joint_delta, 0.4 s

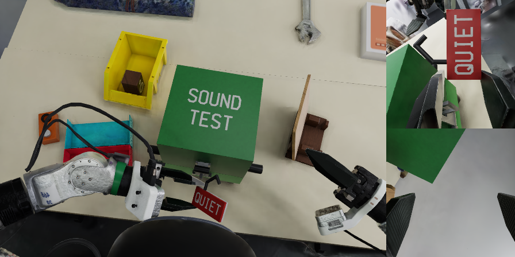R joints 0 -61 -33 -4 -59 -65 -20, 260 -182 213, 59 81 -3, -37 30 88, 78. L joints -60 84 -66 -31 -42 -21 -29, 179 7 179, -3 -96 -29, -87 17 -47, 31. Camera 81 -3 683, 40 4 -92, 11 -99 0

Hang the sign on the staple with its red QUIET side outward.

R677643297368250548441501 L596498458449762539678489
